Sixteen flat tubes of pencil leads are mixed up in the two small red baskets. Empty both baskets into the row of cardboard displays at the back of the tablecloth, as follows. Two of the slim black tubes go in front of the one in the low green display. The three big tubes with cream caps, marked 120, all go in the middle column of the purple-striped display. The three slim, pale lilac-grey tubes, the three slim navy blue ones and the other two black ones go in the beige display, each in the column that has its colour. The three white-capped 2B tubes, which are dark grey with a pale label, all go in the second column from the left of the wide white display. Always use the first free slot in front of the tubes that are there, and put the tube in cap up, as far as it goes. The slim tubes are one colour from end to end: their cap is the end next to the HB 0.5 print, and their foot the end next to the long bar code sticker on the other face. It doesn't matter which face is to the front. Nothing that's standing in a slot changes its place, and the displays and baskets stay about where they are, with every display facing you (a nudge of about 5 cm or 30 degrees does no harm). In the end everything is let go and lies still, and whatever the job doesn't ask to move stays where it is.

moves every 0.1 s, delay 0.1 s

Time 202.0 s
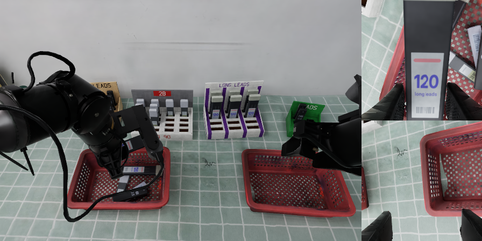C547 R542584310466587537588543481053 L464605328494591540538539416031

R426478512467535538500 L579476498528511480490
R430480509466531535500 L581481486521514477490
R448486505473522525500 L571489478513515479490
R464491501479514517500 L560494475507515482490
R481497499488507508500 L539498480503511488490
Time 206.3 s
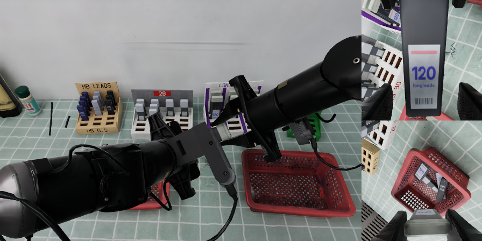C547 R513584324438575523538554425031 L500595322531568567538555426049

R500500501 L463498506494489511500
R501502510506493493490 L447515515485485518500
R503504518511486487490 L435527519477481522500
R510509536519475474490 L431539507464484523477
R517515548523468465490 L432546492453487522477
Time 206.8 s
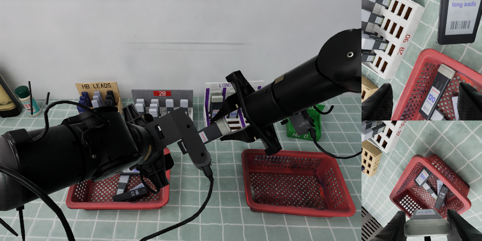C547 R513584326441577524544556430031 L486596324511579560541552425049

R525516559525464458490 L450540479451495512489
R530515564525464454490 L467531473454500503500
R533511564522467454490 L483526478468501498500
R534508562519470455490 L491525485480501497500
R531511548513478464490 L495523492490501499500
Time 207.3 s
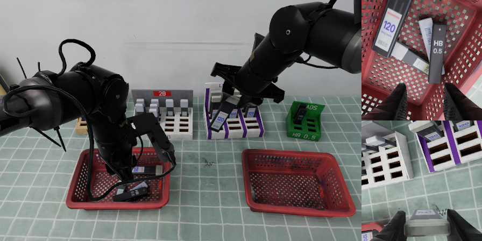C547 R523591352479591535595528484031 L466612318494600504543506410027

R527515535509485473490 L496521495494500500500
R520521520504492485490 L496515498497500500500
R514525513502496493490 L497510499
R509520509502498498490 L497506499
R505516506 L497505499
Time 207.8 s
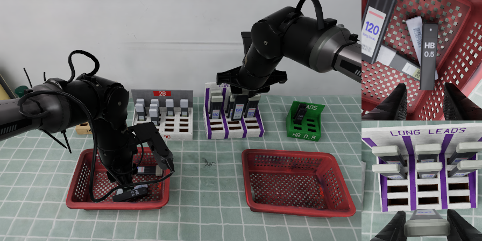C547 R533598363498591541600501503031 L466617316495600499542501409027

R503510504 L496504498
R502506503 L496504498
R502505502 L497503498
R502505502 L498502499
R502504502
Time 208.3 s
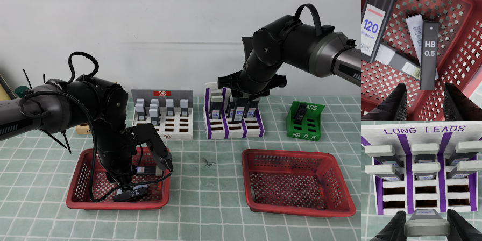C547 R533601363498591542600501503031 L465618316495600498542501409027

R501503502
R500503501
R500502501
hold
hold
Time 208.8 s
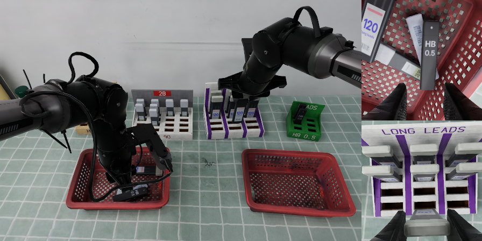C547 R534602364498591542600501504031 L465618316495600498542500409027

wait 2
R499500499498501501490 L501502498501502498500
R498501499497501502490 L501503496503505496500
R498502507497501501490 L501514495502505496500
R497503514498501501490 L501522498502504497500
R498504515 L501525500
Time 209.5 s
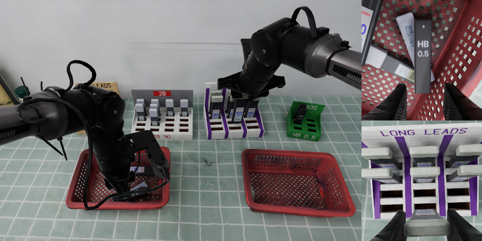C547 R533603366498591541600501503031 L465621314497600498538499408027

R499505512 L501526501
R500506508500502501490 L502520500
R501506507501503501490 L503514500
R500505504 L503510500
R500504504 L502509500
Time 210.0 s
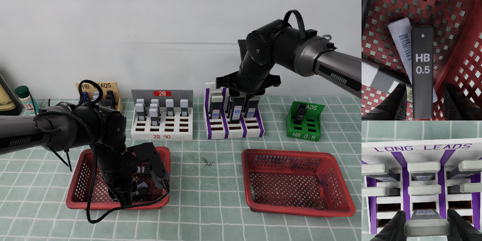C547 R534606370498591541600501503031 L465630314498600499537499407027

R500503502501500500490 L502508499
R500502501500498499490 L501508498
L501507497
L501505497
L500504497499501501473
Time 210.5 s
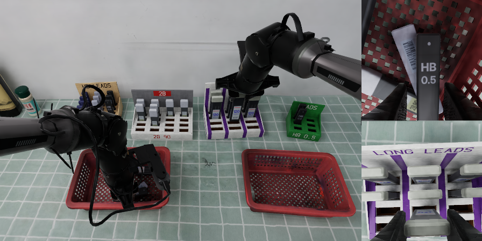C547 R534607371498591541600500503031 L465632315499600501538501407027

L500503497499501501473
R500500500 L501500498500501500484
L502497498500501500484
R500502500 L499490497500501501484
R500504500 L496483497499500503490
